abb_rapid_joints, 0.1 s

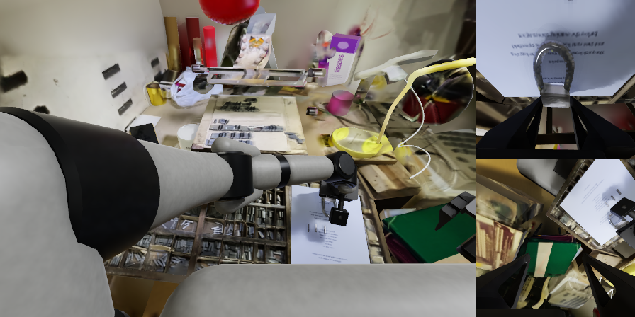R joints -75 119 -92 -129 -26 -24 -54, 220 -364 122, 0 -1 -100, 87 49 0, 89. L joints -40 -21 -78 -54 -81 -20 -63, 468 -233 -55, 41 -4 -91, 19 98 4, 45. Torso joints 520. Base. Camera 64 61 522, 69 0 -72, 0 -100 0
T_ROB_R: MoveAbsJ [-74.5,118.8,-92.2,-129.0,-26.2,-24.0,-54.3], vmax, fine, tool0;
T_ROB_R: g_MoveTo 89.4;
T_ROB_L: MoveAbsJ [-40.5,-20.6,-77.9,-53.6,-80.8,-19.5,-62.9], vmax, fine, tool0;
T_ROB_L: g_MoveTo 45.5;
Set_torso [520.0];
Set_base [0.0,0.0,0.0];

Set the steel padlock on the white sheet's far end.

T_ROB_L: MoveAbsJ [-40.2,-20.9,-77.9,-53.0,-81.1,-19.5,-62.6], vmax, fine, tool0;
T_ROB_L: g_MoveTo 58.0;
